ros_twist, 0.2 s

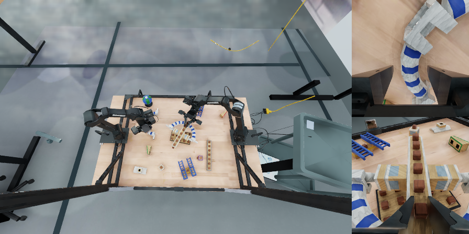R 62 -45 110, -74 44 -50, 51 86 0, 13. L 59 266 33, -13 -10 -99, 59 -81 0, 52. Camera -290 22 1046, 41 1 -91, 2 -100 0

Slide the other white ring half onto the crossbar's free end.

right_twist: {linear: {x: -0.001, y: 0.000, z: -0.002}, angular: {x: 0.00, y: 0.00, z: 0.00}}
right_gripper: {position: 0.000}
left_twist: {linear: {x: -0.002, y: 0.001, z: -0.014}, angular: {x: 0.00, y: 0.00, z: 0.00}}
left_gripper: {position: 0.051}
